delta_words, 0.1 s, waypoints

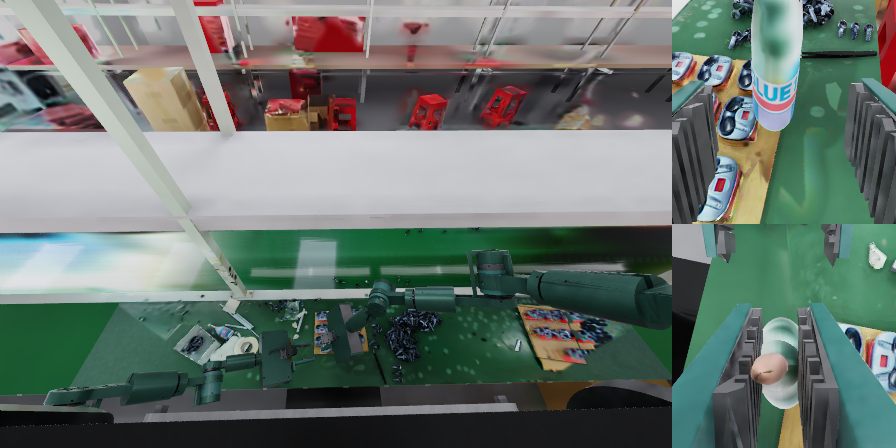R -31 859 185, -48 87 -12, -24 0 97, 12. L -85 888 170, 88 43 20, 23 -1 -97, 41. Base. Camera 1050, 1 76 64, 100 -1 0

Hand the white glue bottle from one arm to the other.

R left 2 up 1 close 3 L right 6 down 5 away 3 tipaway 0 open 1 B500500500
